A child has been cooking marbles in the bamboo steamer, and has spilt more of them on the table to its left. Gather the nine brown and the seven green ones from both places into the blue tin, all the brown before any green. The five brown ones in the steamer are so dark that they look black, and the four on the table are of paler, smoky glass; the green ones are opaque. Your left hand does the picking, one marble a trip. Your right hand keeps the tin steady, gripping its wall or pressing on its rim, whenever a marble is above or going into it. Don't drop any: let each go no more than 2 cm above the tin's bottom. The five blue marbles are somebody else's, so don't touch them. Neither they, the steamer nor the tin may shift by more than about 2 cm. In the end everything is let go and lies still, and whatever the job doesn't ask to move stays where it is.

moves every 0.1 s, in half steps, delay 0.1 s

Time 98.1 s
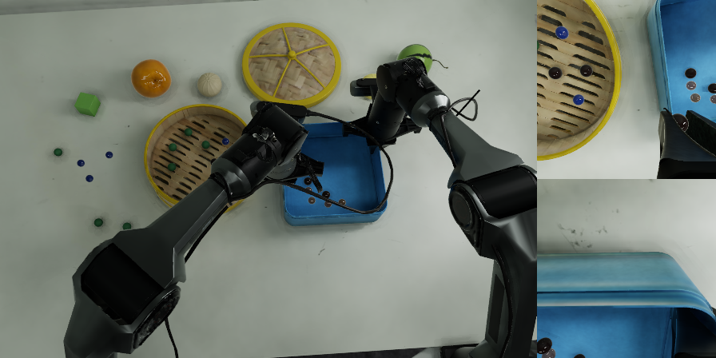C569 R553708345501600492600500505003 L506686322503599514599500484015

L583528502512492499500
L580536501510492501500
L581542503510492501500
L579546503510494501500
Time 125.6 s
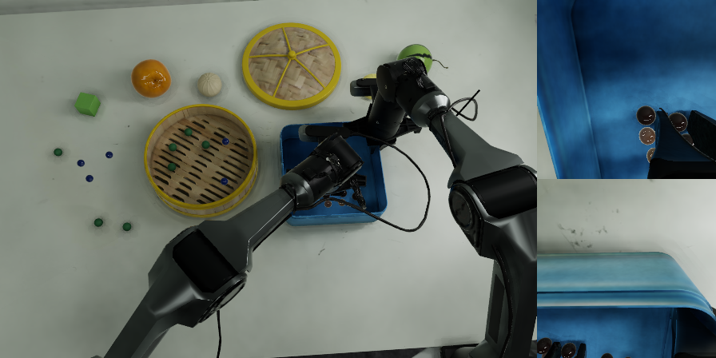C569 R553708345501600492600500505003 L525711325500599517600501491022

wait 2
L500476500
L498454502504500498500
L492428501506498495500
L488406503507498493500
L474398502507496493500
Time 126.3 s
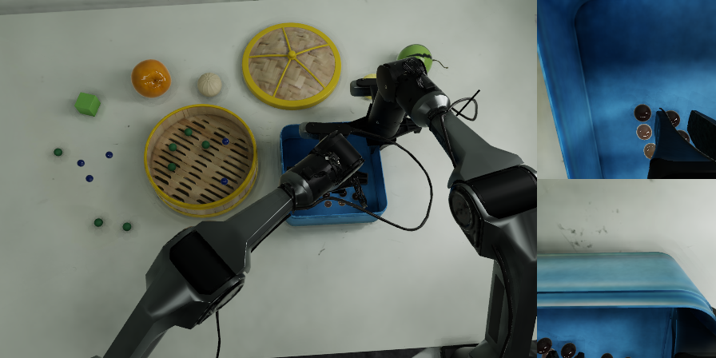C569 R553708345501600492600500505003 L526706326502598519600500491022

L460406502506496495500
L438424506502494498506
L421438509500494500506
L407458511494494505500
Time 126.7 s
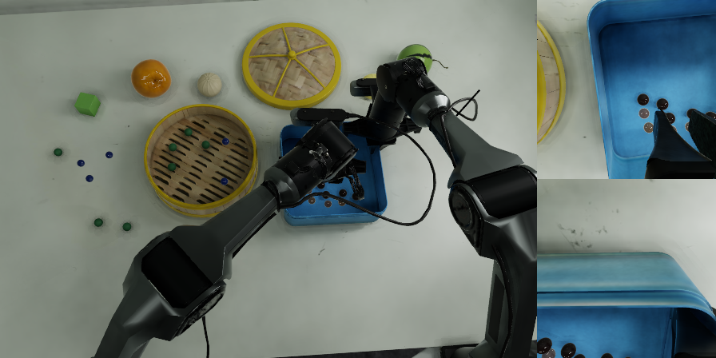C569 R553708345501600492600500505003 L523693326505597523600496493024

L402474509492494505500
L404484507490494505500
L406488505488492505500
L408488504488492503500
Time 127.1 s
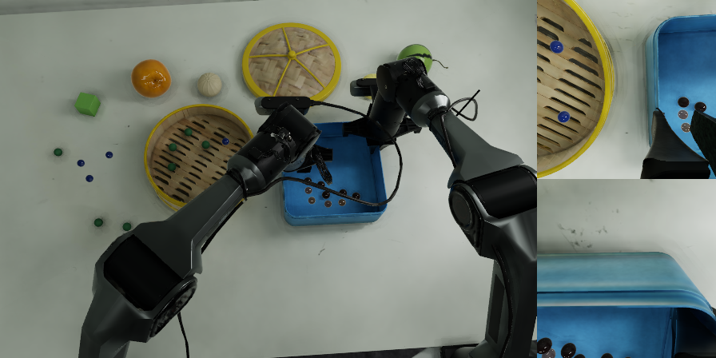C569 R553708345501600492600500505003 L506689329501598521600500497028

L410488502490492503500
L408488502492492501500
L408488502494490499500
L410488504494490497500
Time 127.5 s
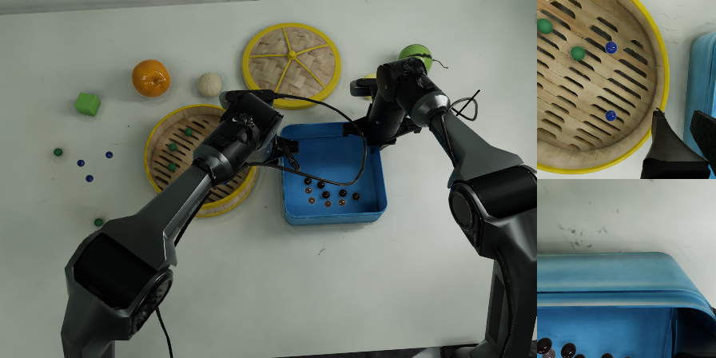C569 R553708345501600492600500505003 L491689331497599516600502503028

L412488506496490496500
L415488510498490496500
L417488510500490496500
L415488510500490496500
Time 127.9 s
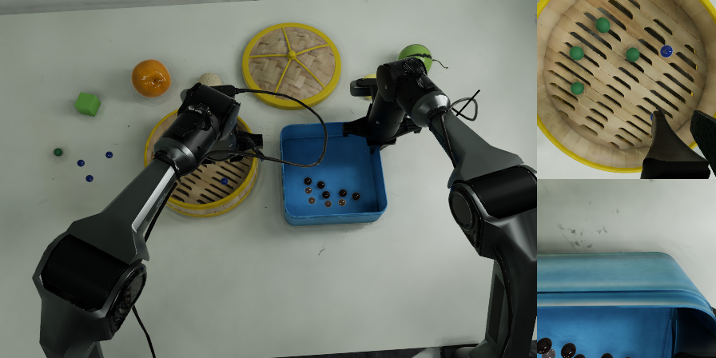C569 R553708345501600492600500505003 L476689332496599513600503509028

L415488510500490496500
L417488510499490494500
L417488510499490494500
L414488508499490494500
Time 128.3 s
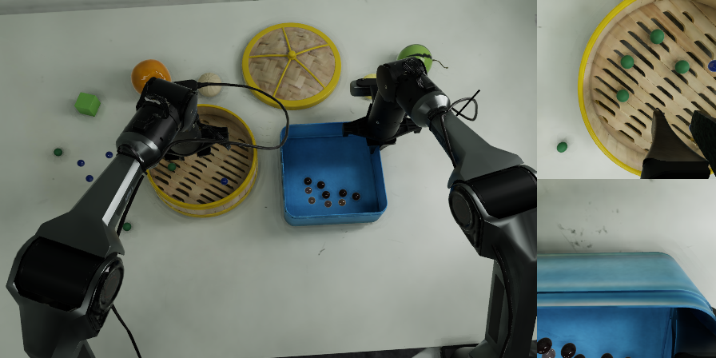C569 R553708345501600492600500505003 L464689334495599512599503515028

L416490508500490496500
L416490508500490496500
L417490510500490496500
L417490510500492496500
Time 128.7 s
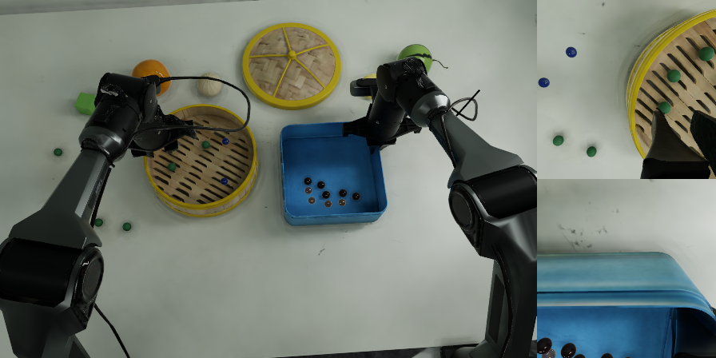C569 R553708345501600492600500505003 L448689336495599510598502522028

L417490510500492496500
L417490510500492496500
L417494510498492496500
L416498508498492496500
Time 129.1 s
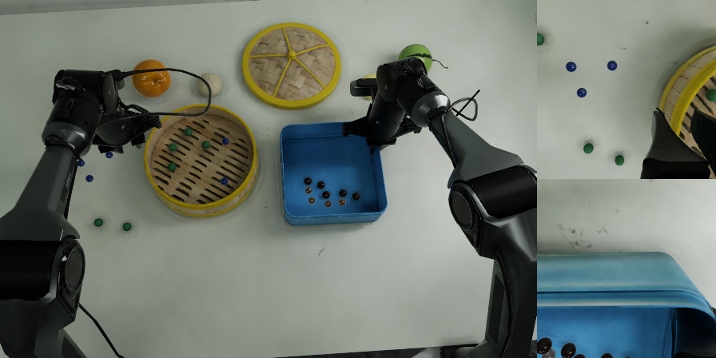C569 R553708345501600492600500505003 L433688338495599511596502527028

L416500508496492496500
L418502507496492496500
L418504507498492496500
L416506506498494496500
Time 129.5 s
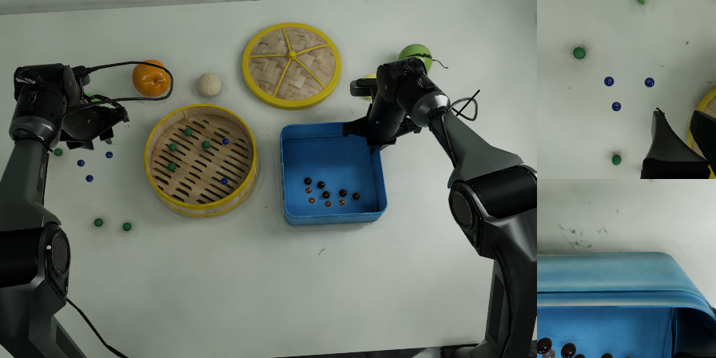C569 R553708345501600492600500505003 L419689340494599510595502532028

L418508506500494496500
L418512506499496494500
L420518507497496494500
L424520507498496496500
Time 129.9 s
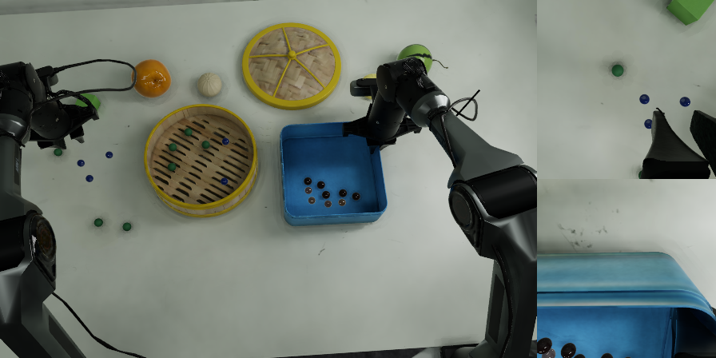C569 R553708345501600492600500505003 L405691342494599510593502536028

L452512502
L464518501
L468520503
L470524503
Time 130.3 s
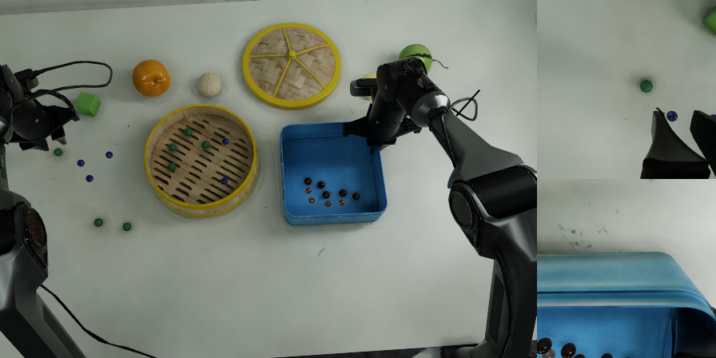C569 R553708345501600492600500505003 L396695342494600508593502538028

L472520501
L482518504
L491514507
L495512509504500496500
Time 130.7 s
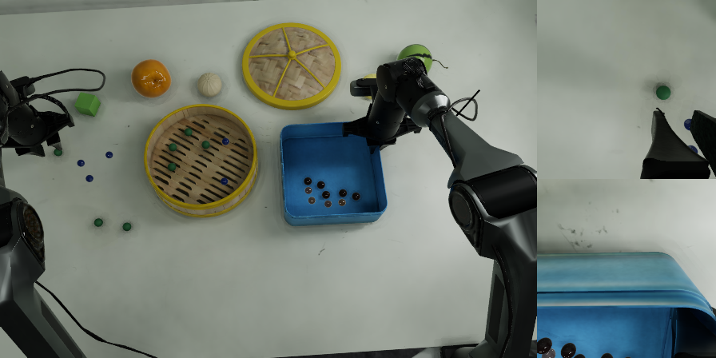C569 R553708345501600492600500505003 L392700342495600506593502537028

L496514504
L496516502
L496516502
L498514500
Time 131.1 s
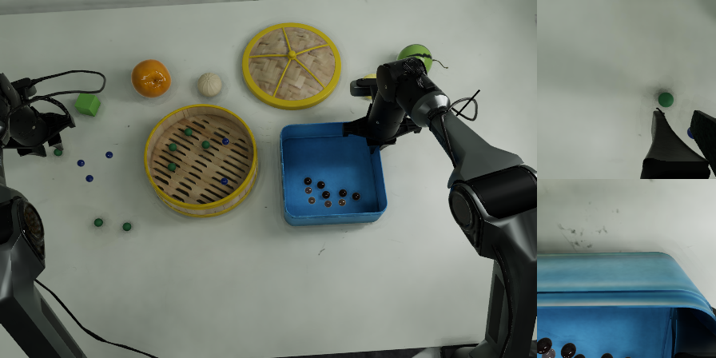C569 R553708345501600492600500505003 L392702343495600507593502537028

L500510498
L500506498
hold
hold
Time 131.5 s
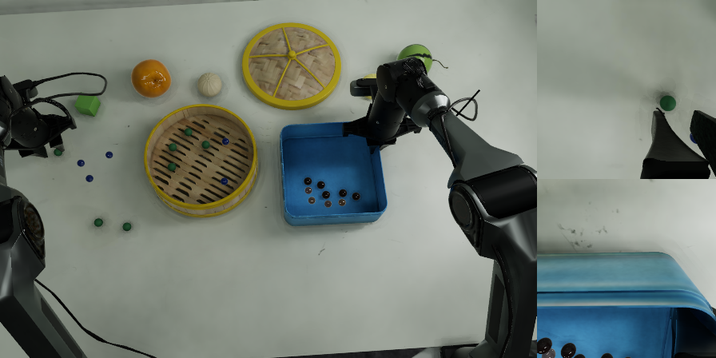C569 R553708345501600492600500505003 L391704343495600507593502537028

hold
L498514502
L499522506
L499526508
L499524508
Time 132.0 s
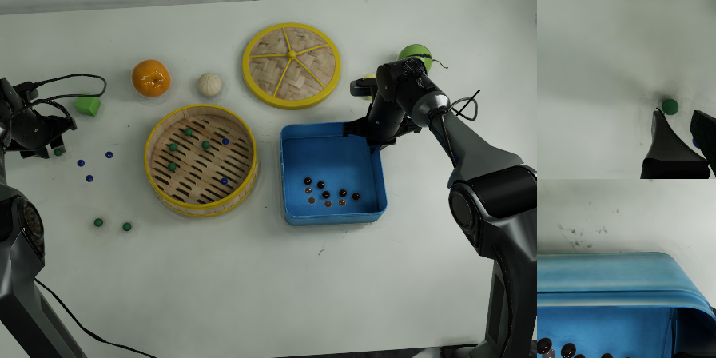C569 R553708345501600492600500505003 L391706343496600507593501538028

L499516508
L499512508
L501512508
L501512506
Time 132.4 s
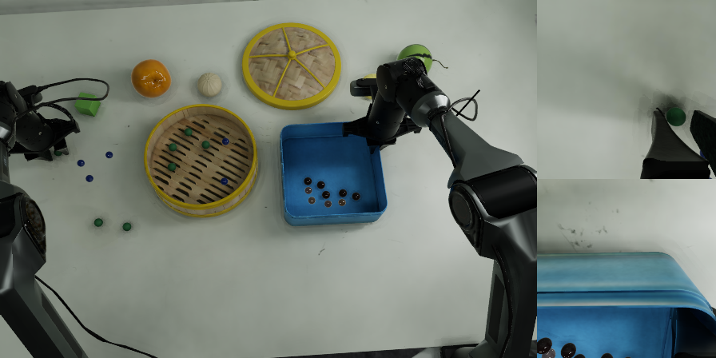C569 R553708345501600492600500505003 L391710343497600507593501538028

L501512506
L502508504
L502504502
hold
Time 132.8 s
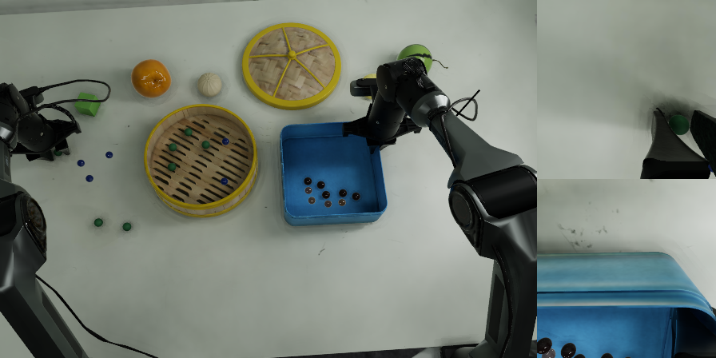C569 R553708345501600492600500505003 L391711344496600507593501538028

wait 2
L502500502500500498495
L502500500500500498495
L504500500500500500490
L504500500500500500490
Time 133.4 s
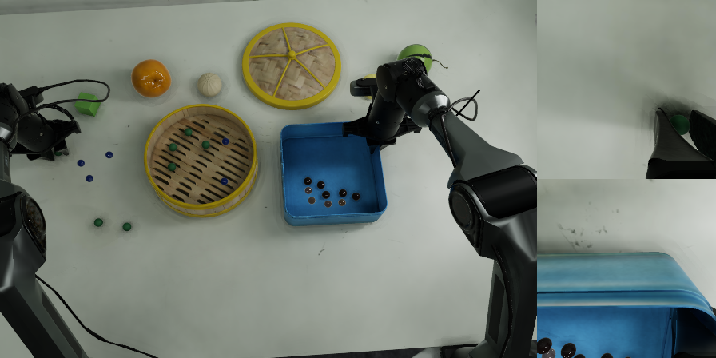C569 R553708345501600492600500505003 L391711344497600508593500538022

L502500500500500500490
L502500500498498500492
L502500500498498500493
L502500500500500500495
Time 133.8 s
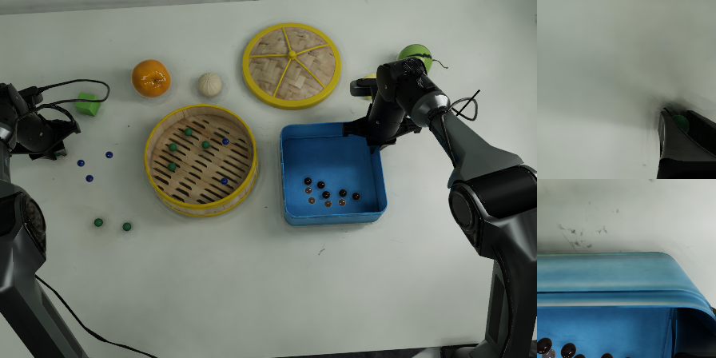C569 R553708345501600492600500505003 L390711344497600508593500538015

L500500500500500500505
L500482500
L500464500
L500442500
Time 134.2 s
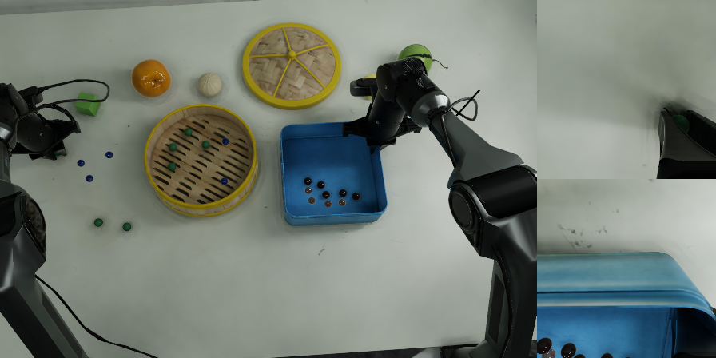C569 R553708345501600492600500505003 L390711344497600508593500538015

L500424500
L500434502
L498452502
L498470502
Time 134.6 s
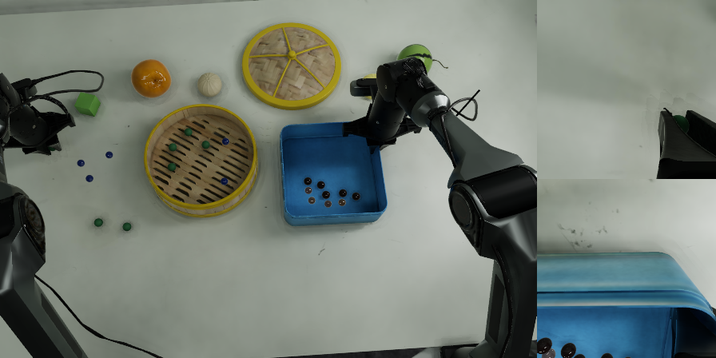C569 R553708345501600492600500505003 L391704344497600507593500538015

L498478502
L498478502
L498478502
L498482502
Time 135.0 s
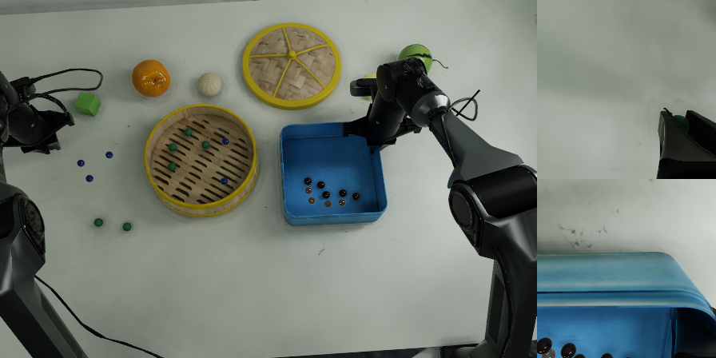C569 R553708345501600492600500505003 L391703344497600507593500538015

L498486502
L498492502
hold
hold
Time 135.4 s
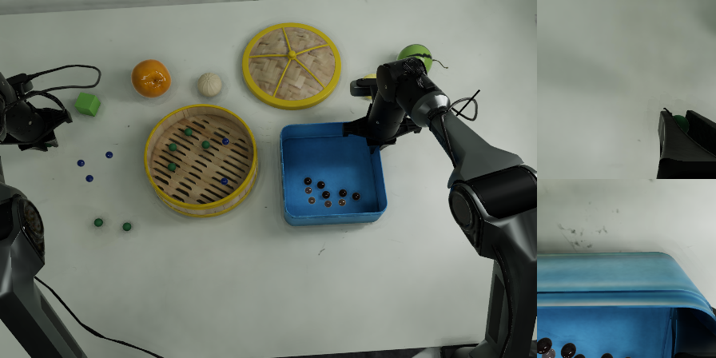C569 R553708345501600492600500505003 L391701345497600508593500538015

hold
hold
L510480497502500502500
L522456496504500502500
L545448492
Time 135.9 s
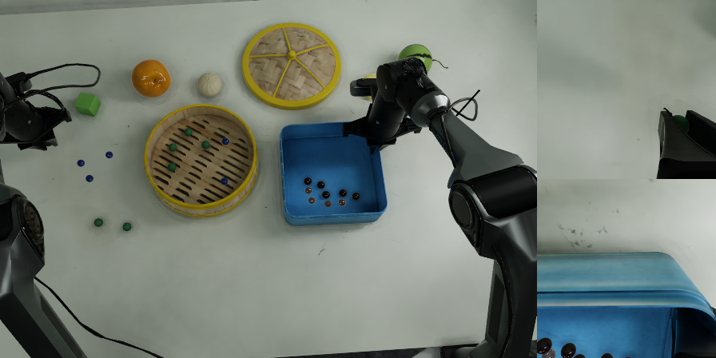C569 R553708345501600492600500505003 L391699345496600509592500538015

L565454488
L581472485498502500500
L587484482496504498500
L585490482
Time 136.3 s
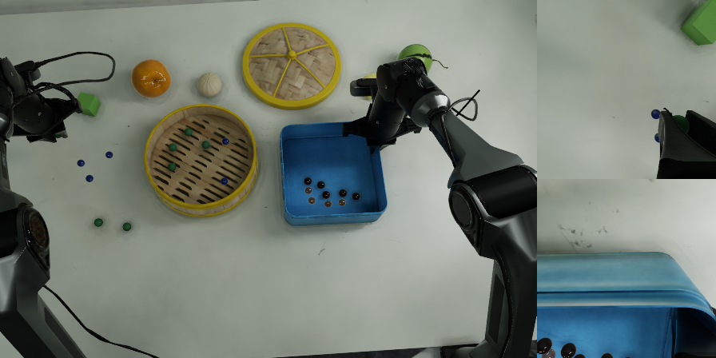C569 R553708345501600492600500505003 L402690344497599512593499538015

L583492482
L585496482496504500500
L583498482
L583500484498506502500
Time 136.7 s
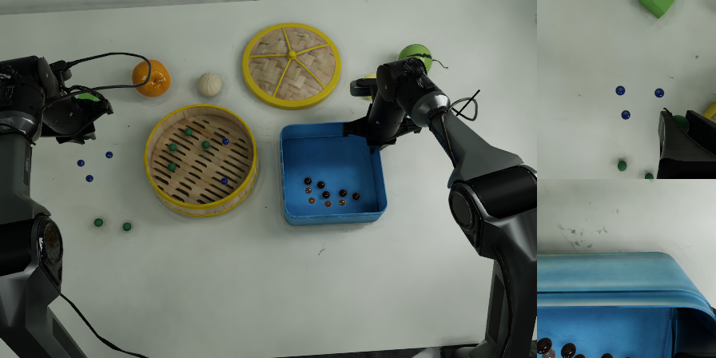C569 R553708345501600492600500505003 L417688342498599510593498536015

L583502484
L581502487502506502500
L581504491504506502500
L581504491504506502500
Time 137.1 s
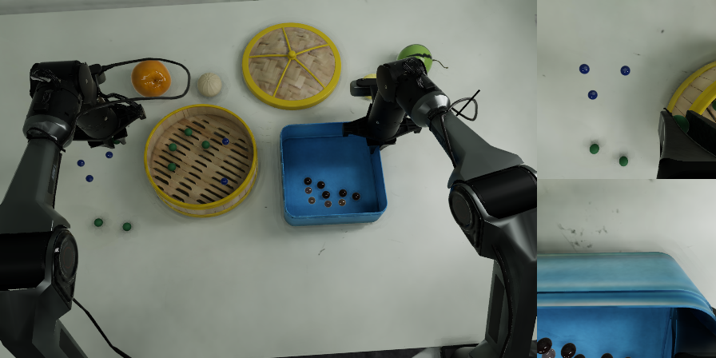C569 R553708345501600492600500505003 L431687339499600509594498533015

L581506491504506502500
L581508491504506502500
L581508491506506501500
L582508493506506501500
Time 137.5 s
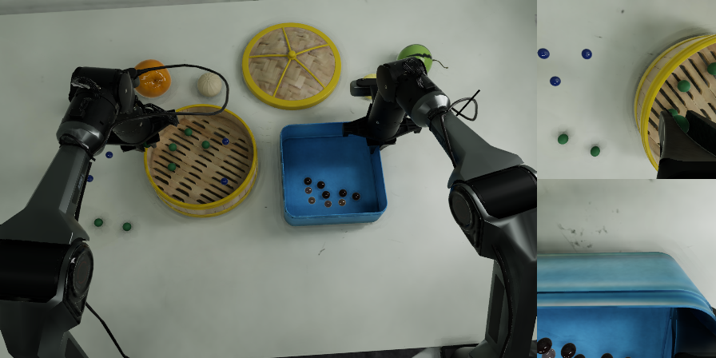C569 R553708345501600492600500505003 L446686337500599511595497530015

L582506493506506501500
L582506493506508503500
L581506491506508503500
L581506491506508501500
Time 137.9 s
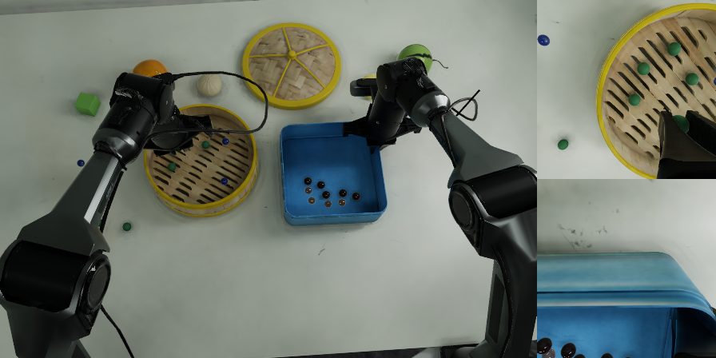C569 R553708345501600492600500505003 L460686335500599513596497526015

L581506491506506501500
L582508493506506501500
L584508496506506501500
L586508498506508501500
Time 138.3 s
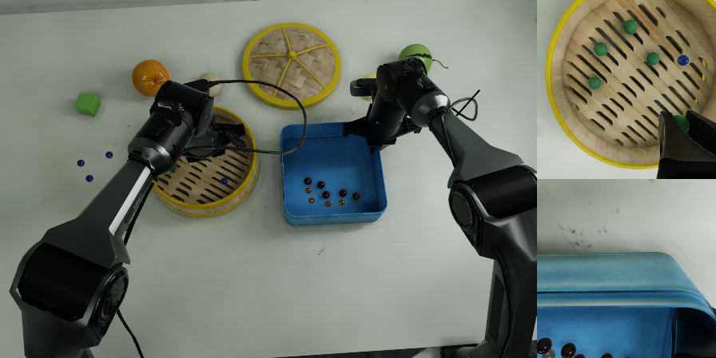C569 R553708345501600492600500505003 L474686332500599516597496523015

L584512498504508502500
L584514496504506502500
L584514494502506504500
L583514490502506504500
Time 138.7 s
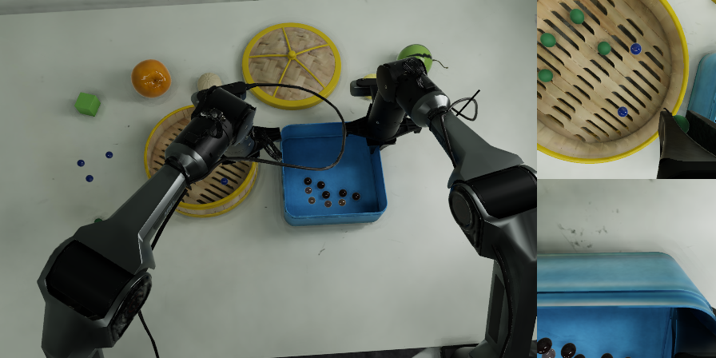C569 R553708345501600492600500505003 L489685332503598519598494519015

L581516489502506504500
L581520489502506504500
L579520491502506504500
L579526491502506504500
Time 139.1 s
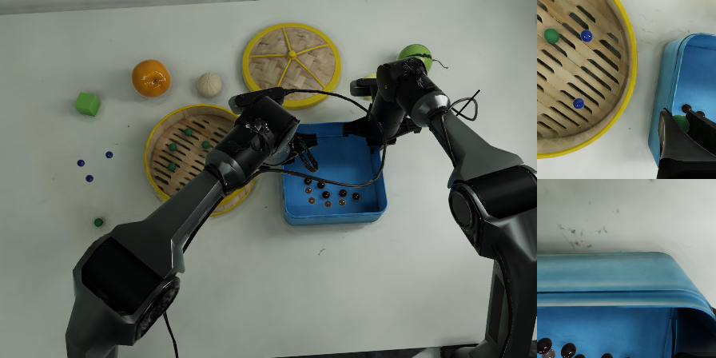C569 R553708345501600492600500505003 L502686330504598521598493516015

L579530491502504504500
L579534491504504504500
L575542491504504504500
L574548491504504502500
